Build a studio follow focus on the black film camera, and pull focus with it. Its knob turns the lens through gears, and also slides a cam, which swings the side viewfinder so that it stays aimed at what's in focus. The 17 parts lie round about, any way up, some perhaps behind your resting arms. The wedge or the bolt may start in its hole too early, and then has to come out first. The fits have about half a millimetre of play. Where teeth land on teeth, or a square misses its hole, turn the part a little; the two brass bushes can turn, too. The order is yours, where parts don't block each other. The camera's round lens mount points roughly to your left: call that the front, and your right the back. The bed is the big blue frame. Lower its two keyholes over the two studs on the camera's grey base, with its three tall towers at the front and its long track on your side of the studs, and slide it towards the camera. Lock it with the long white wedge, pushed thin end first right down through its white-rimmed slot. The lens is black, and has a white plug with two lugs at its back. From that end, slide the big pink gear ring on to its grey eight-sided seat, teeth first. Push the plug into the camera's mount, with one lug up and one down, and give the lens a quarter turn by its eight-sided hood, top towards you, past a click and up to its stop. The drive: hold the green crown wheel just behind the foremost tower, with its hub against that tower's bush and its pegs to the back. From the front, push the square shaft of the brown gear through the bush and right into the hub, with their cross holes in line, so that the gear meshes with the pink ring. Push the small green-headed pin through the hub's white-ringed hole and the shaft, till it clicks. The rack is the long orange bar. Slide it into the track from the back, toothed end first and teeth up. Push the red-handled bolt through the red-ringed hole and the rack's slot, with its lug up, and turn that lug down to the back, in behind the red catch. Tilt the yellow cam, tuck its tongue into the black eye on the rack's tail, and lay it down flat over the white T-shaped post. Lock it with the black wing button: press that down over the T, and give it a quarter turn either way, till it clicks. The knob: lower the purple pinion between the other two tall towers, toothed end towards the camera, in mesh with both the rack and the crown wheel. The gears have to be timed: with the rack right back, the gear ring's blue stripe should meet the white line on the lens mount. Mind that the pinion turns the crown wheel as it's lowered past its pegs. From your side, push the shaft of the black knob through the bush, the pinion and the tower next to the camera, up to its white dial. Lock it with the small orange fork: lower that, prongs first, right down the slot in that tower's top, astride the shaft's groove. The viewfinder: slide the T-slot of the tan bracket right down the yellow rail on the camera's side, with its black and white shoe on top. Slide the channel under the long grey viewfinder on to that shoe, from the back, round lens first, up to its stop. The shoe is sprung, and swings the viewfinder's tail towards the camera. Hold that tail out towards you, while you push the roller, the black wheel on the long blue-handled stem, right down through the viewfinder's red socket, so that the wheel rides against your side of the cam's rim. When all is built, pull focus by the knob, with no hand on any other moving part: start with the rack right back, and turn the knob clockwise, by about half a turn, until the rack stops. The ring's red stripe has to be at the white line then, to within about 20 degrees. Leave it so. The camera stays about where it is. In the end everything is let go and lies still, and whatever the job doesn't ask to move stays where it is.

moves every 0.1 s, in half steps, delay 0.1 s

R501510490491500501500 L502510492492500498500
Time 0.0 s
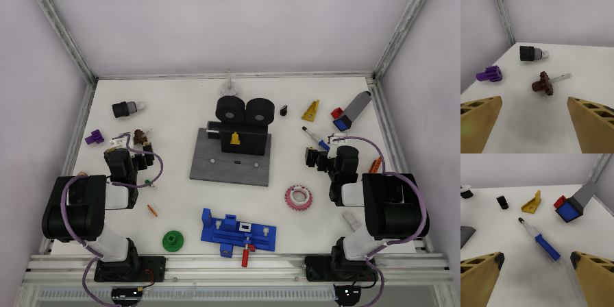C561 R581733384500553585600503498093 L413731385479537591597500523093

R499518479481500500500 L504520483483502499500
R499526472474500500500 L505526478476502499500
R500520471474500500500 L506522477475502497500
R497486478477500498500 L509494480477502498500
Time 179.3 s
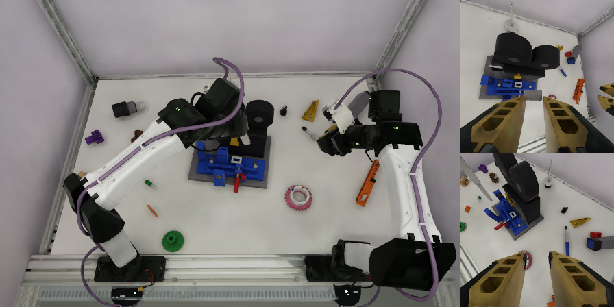C561 R563685365455577545574503568031 L504679366533577555593463496025

R565502479516524499500 L503548519512496518490
R566490476523524499500 L505556523514496525490
R542488480526518493511 L504552524516496525490
R523494485526514488511 L501544523520494523490
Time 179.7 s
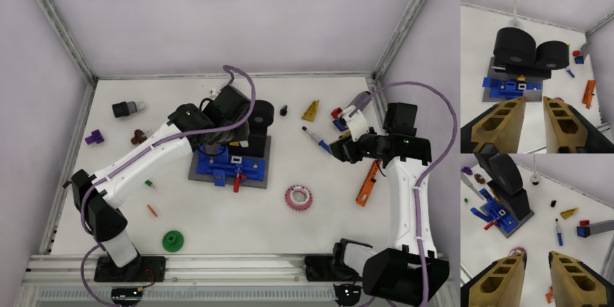C561 R574687361463575555583500556033 L504686368525578558596472496025

R514500489522512483506 L496542524520494523490
R516504492522516479500 L496540524521494522490
R490510488525512472517 L498554523522494526490
R460518483529506467517 L498570518522496531490
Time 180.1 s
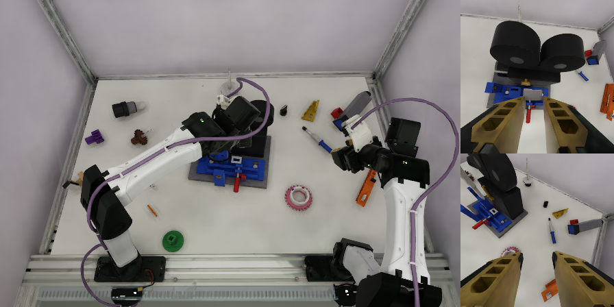C561 R575689358471572563585489552045 L504694371516576563598483496025

R466510489525506472509 L499556513518496524490
R471504495528508473517 L497554507512498518490
R471504500530510473517 L498548504509498511490
R476504499526508478509 L498536504507498507490
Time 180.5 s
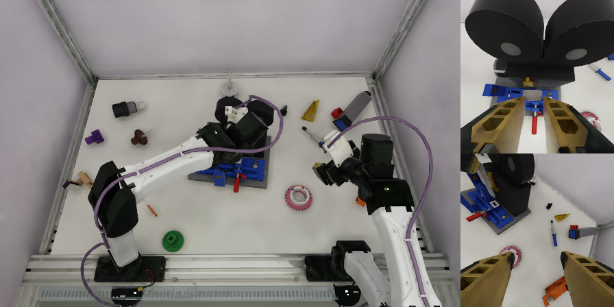C561 R565693354476569568578472556069 L504705371507574567600495495025

R477498498529512479507 L494536499504498509490
R474492505535514477507 L492530498503498508490
R452498496539508475500 L489522498503498508490
R452496496541508476500 L491516497502500506490
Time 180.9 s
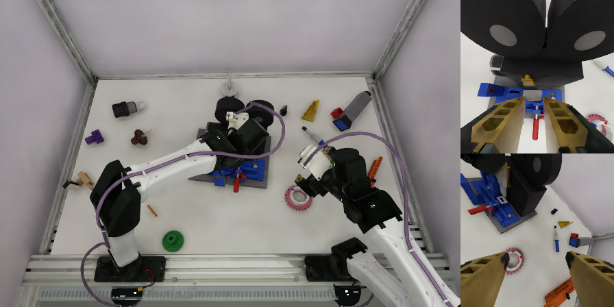C561 R554697350478565572567457560079 L503710371505574568600498495025

R457490499544512479500 L493506500
R456486502544512483500 L494506499
R466482506540514488500 L493506500
R463488505537512488500 L492506498
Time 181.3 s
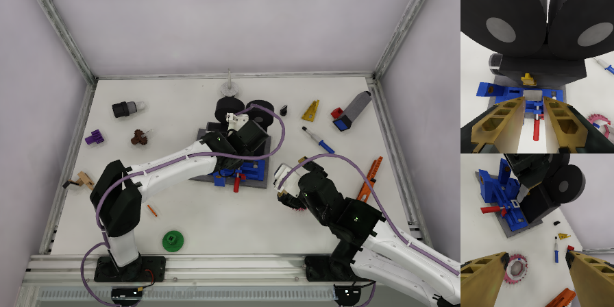C561 R541700345478557579553439559079 L503711371505573568600498495025

R456492502536510489500 L493504497
R452494496534506490500 L496500498
R450498492535504487500
R447498492536502486500
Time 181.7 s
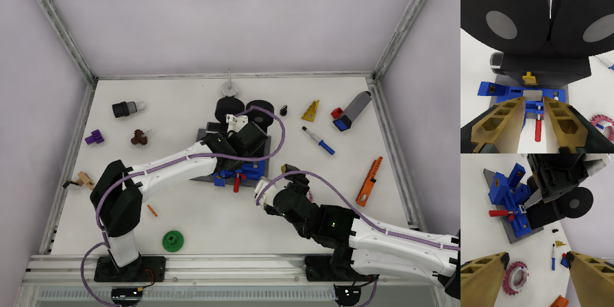C561 R531705342479551584541427554079 L502712371503573568600500495025

R452492493535502487500
R456494491532502487500
R461494492530504488500
R466496491527502487500
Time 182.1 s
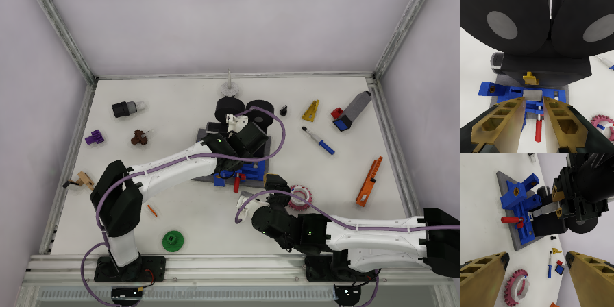C561 R521709338479544587528417549079 L502712371503573568600500495025

R471490495525504491500
R481480500522506497500
R487482502518506498500
R490482499514506500500
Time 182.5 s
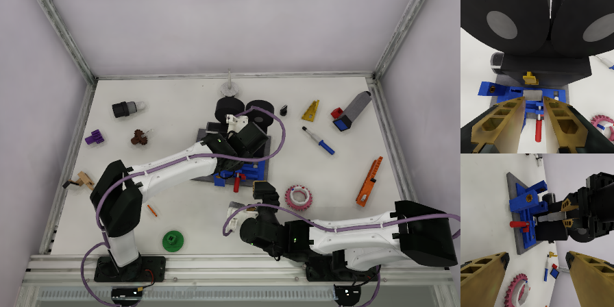C561 R516713336479540589519412544079 L502712371503573568600500495025

R490484499513504498500
R490486499513504498500
R490484499512504500500
R489486498512504500500
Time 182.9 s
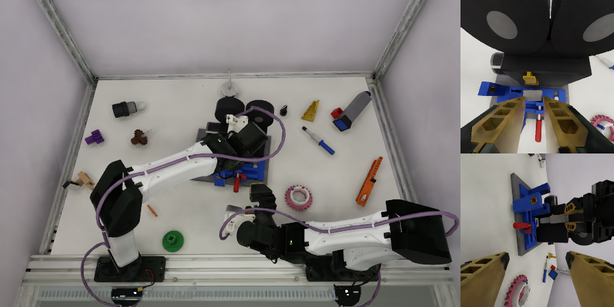C561 R514714335479540589515411543079 L502712371503573568600500495025

R489486498512504500500
R493480500513506501500
R495474503512508504500
R497470507512508507500
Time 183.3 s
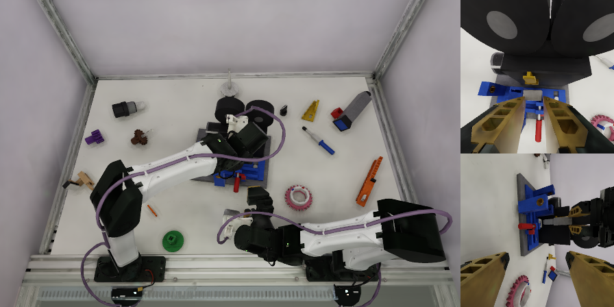C561 R513717334479541589511411543079 L502712371503573568600500495025

R497470507512508507500
R497470507512508507500
R497470507512508507500
R498474504509506506500
